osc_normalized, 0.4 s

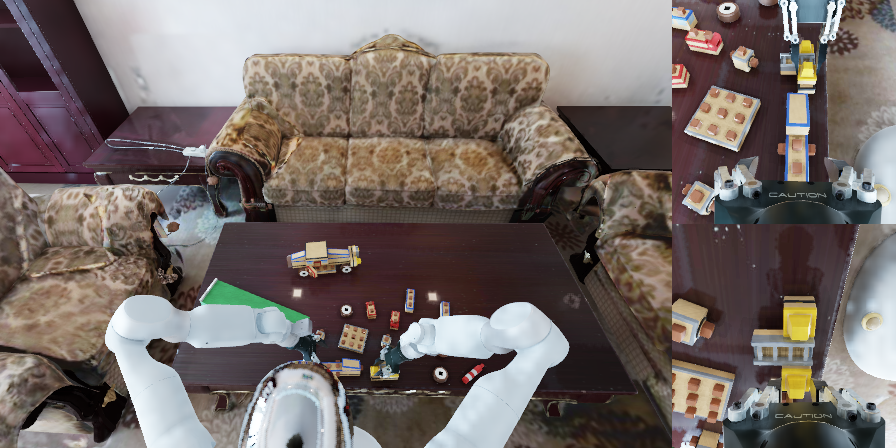R 401 -149 48, -3 50 -87, -100 -8 -1, 31. L 417 19 104, 5 -52 -85, -100 -7 -2, 74. Camera -81 -59 1262, 70 4 -71, 3 -100 -3

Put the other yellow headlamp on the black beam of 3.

[-0.007, -0.005, -0.018, -0.013, 0.013, 0.013, 1.00, 0.000, 0.000, 0.000, 0.000, 0.000, 0.000, -0.49]
